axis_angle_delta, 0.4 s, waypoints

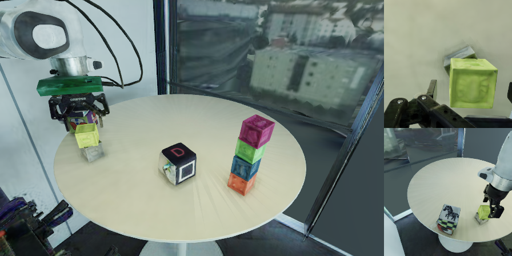R 422 138 108, 0 0 -100, -83 56 0, 88. Camera 173 -440 429, 71 50 -49, 59 -80 4

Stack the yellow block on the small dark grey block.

position: -0.2 0.1 5.4; rotation: -0.56 0.64 0.52 0.7; gripper: 8.8
